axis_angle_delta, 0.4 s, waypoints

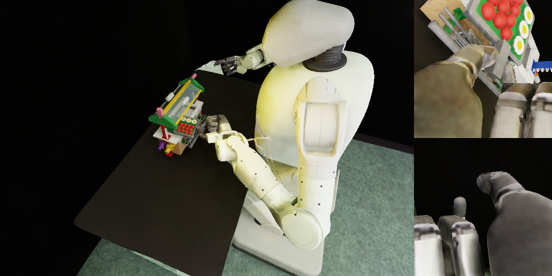R 488 -404 183, 84 54 -5, -32 58 75, 26, tips -32 -79 199, -28 -110 198, -15 -76 100, 4 -80 92, 22 -87 79. L 386 99 180, 94 -5 -34, 1 -98 19, 12, tips -30 94 190, -30 113 190, -12 79 98, 5 80 91, 24 86 80. Camera 148 690 863, 22 -61 -76, -94 -34 0

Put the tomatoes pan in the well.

right position: 0.0 0.0 0.0; rotation: -0.72 -0.26 0.65 0.1; gripper: 2.8; thumb: 0.0 0.0 0.0; index: 0.0 0.1 0.0; little: 0.0 0.0 0.0
left position: 1.3 -8.0 0.4; rotation: 0.35 0.46 -0.82 6.1; gripper: 0.0; thumb: 0.0 0.0 0.0; middle: 0.0 0.0 0.0; ring: 0.0 0.0 0.0
